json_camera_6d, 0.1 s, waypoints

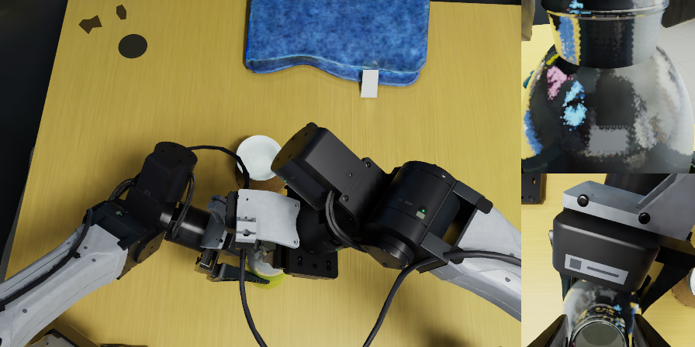R 15 88 607, -51 29 81, 3 -93 36, 39. L 9 116 685, 92 37 14, -30 89 -35, 65. Camera 845, 1 -35 -94
{"right": {"position": [0.015, 0.088, 0.607], "rotation": [-0.860, -0.210, -0.465, 0.034, -0.933, 0.358], "gripper": 0.039}, "left": {"position": [0.009, 0.116, 0.685], "rotation": [0.251, -0.279, -0.927, -0.301, 0.887, -0.349], "gripper": 0.065}}

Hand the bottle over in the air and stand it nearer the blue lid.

{"right": {"position": [0.015, 0.087, 0.607], "rotation": [-0.858, -0.204, -0.471, 0.027, -0.934, 0.357], "gripper": 0.017}, "left": {"position": [0.009, 0.117, 0.685], "rotation": [0.251, -0.278, -0.927, -0.302, 0.888, -0.348], "gripper": 0.059}}
